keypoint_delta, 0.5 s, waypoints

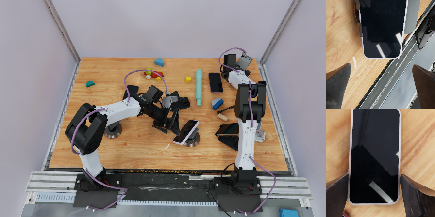R 401 937 756, 58 63 52, 68 -2 -73, 74. L 30 866 398, 73 67 -15, 55 -71 -44, 90. Camera 959, -1 86 51, 100 1 0

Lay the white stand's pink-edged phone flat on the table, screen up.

R495509503530487484492489515 L500500500502497498498503502
